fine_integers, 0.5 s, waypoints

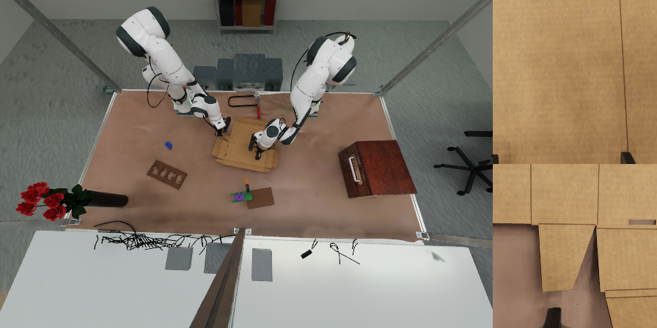R 273 -199 26, 12 1 -99, 98 -19 12, 1. L 421 98 20, -5 -21 -98, -98 21 1, 88. Camera 854 35 1063, -31 -2 -95, -2 100 -1
27300,-19877,2625,23602,19571,1514,71,42129,9754,1964,18648,-23034,1917,8775

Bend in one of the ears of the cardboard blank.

27152,-19288,1761,23724,19466,1607,0,42974,9275,-213,18770,-22993,1978,8772
